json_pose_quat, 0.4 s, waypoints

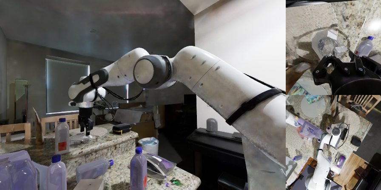R 797 147 187, 20 -1 -98, -97 -17 -20, 60. Camera 30 398 406, 71 -71 1, -71 -71 -2
{"arm": {"position": [0.797, 0.147, 0.187], "rotation": [0.061, -0.759, 0.643, -0.082], "gripper": 0.060}}

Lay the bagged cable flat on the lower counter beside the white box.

{"arm": {"position": [0.812, 0.154, 0.133], "rotation": [0.079, -0.767, 0.634, -0.064]}}
